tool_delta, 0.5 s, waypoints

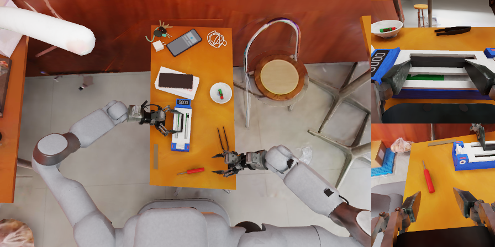R 117 1310 161, -75 67 1, 1 0 100, 59. L -22 1344 355, 93 37 -5, -6 0 -100, 84. Camera 1391, 0 97 25, 100 0 0

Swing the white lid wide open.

R500501500500500500501 L516502496506500515460
